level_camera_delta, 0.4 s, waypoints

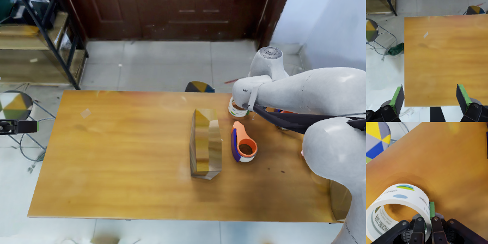R 277 921 546, 2 100 -2, 85 -2 -53, 7. L -411 556 286, 1 87 49, 100 -1 -2, 88. Camera 954, 0 88 47, 100 0 0

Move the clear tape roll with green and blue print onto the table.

R499516511501498502493
